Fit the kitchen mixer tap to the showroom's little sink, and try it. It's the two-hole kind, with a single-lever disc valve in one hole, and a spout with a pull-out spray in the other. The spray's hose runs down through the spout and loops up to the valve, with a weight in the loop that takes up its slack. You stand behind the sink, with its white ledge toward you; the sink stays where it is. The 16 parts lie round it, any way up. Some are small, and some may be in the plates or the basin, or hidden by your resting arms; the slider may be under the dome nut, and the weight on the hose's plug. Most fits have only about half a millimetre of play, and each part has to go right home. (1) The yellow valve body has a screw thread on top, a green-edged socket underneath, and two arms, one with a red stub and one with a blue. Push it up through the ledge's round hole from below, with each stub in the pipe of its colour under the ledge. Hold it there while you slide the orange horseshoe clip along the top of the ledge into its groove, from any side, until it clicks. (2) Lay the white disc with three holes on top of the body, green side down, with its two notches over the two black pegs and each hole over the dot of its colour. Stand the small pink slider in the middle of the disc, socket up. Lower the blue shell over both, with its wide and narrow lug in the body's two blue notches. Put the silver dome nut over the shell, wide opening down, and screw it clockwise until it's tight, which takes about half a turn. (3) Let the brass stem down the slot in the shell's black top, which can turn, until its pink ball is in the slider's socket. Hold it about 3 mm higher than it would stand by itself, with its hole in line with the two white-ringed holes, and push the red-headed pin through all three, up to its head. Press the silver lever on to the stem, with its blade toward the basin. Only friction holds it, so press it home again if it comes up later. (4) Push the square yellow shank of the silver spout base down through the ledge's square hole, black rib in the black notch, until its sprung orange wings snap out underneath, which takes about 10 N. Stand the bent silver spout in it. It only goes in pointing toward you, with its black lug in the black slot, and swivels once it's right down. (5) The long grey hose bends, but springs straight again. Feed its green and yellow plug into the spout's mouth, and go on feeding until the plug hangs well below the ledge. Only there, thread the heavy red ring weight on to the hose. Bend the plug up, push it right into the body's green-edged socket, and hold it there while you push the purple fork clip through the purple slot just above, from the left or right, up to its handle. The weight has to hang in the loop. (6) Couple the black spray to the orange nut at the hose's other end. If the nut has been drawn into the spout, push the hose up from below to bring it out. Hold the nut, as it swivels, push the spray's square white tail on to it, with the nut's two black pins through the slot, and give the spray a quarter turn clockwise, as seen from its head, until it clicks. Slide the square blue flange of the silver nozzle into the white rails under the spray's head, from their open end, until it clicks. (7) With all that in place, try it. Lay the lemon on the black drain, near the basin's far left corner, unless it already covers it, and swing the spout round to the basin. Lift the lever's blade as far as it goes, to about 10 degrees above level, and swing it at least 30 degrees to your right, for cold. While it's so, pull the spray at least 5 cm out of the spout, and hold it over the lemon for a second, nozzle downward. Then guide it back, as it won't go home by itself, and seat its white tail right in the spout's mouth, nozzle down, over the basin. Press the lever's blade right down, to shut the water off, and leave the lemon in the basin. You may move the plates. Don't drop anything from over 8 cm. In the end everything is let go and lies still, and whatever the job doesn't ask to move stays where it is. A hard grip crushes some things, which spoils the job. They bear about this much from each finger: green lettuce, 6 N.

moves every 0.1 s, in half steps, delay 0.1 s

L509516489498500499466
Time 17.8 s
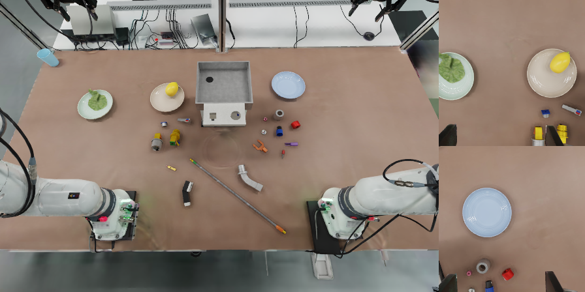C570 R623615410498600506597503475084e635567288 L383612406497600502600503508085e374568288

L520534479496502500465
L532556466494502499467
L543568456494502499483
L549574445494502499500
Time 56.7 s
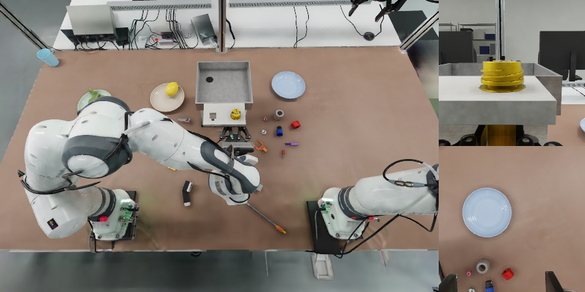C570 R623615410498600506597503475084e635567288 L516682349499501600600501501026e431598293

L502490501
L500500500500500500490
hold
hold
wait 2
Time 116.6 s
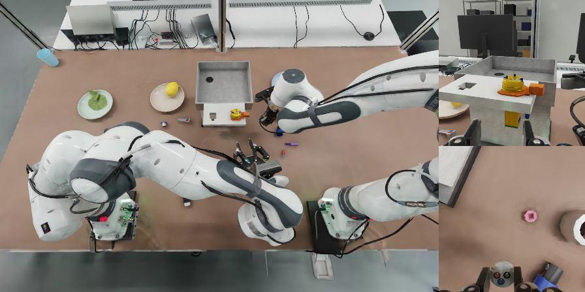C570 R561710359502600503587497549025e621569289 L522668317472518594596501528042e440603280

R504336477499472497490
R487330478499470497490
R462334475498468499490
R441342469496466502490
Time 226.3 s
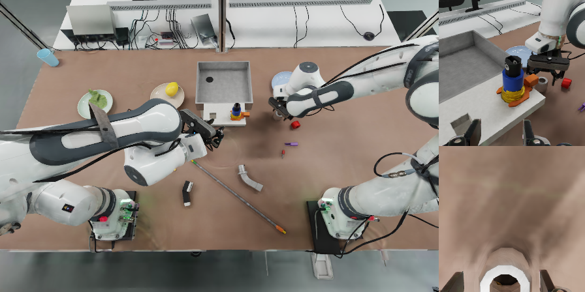C570 R582729380498600500434499575074e625580310 L498656329553553566578500437042e379566245

R499512506501508498500
R499510506501506498500
R499508506501506498500
R500506504501506498500
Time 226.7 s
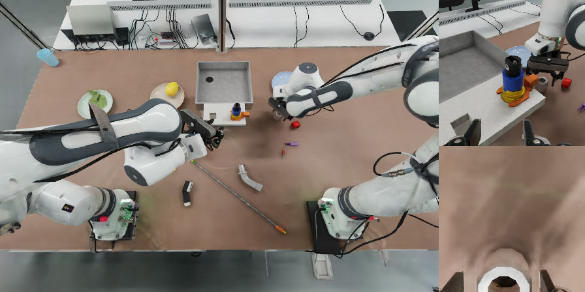C570 R582730380498600500434499575074e625580311 L498656329553553566578500437042e379566245

R500506504499506497500
R500504504499506497500
R500504504499506497500
R500504504499506497500
R500506504499506497500
R501506503499506497500
R499506502499506497500
R499504502499506497500
R499502502499506497500
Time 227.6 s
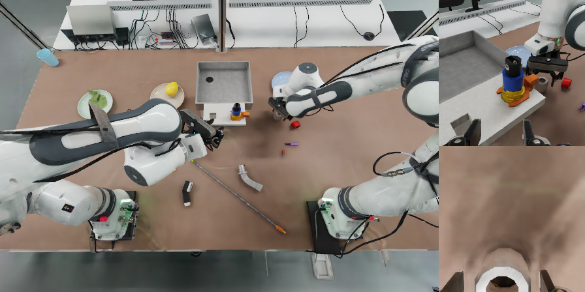C570 R582731381498600500434499576074e625581312 L498656329553553566578500437042e379566245

hold
hold
hold
hold
R498502499499504497460
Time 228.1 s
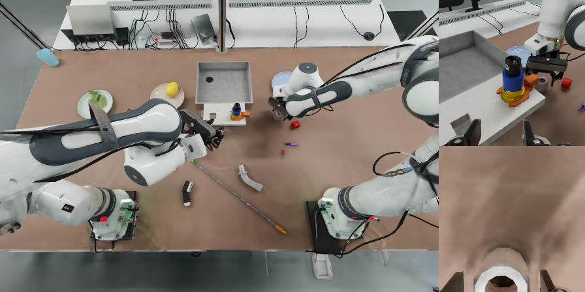C570 R582731381498600500435499576074e625581312 L498656329553553566578501437042e379566245

R498502499499502497460
R501502498501500498460
R503500499501500498460
R503500499500500500460
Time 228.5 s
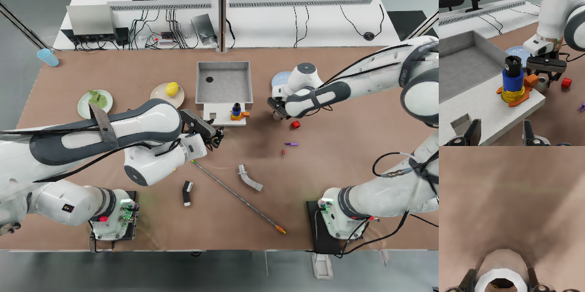C570 R581731381499600500436499577051e624581312 L498656329553553566578501437042e379566245

R503500499500500500460
R503500499500500500460
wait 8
R503478499
R503456499
R506410494500494500490
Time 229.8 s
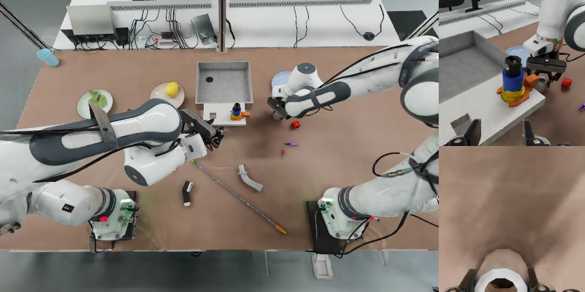C570 R581731381499600500436499577051e624580311 L498656329553553566578501437042e379566245

R506364490500490500490
R498330480500478500490
R497360477499480502490
R493360468499474502490
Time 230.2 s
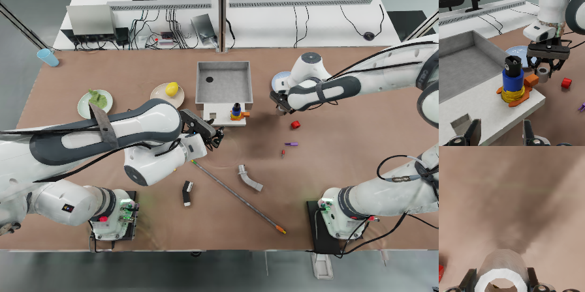C570 R582716382501600501432500574051e626575303 L498656329553553566578501437042e379566245

R480366460498468503490
R468358455498460503490
R453348453500456504490
R442342453500452504490
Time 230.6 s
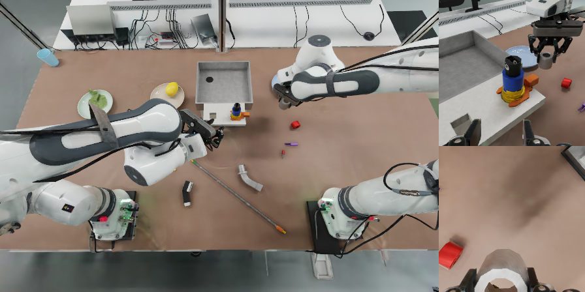C570 R579697379502600501422501563051e626569289 L498656329553553566578501437042e379566245

R429344451500450504490
R420350447498448503490
R407360444497448505490
R398368441496448507490
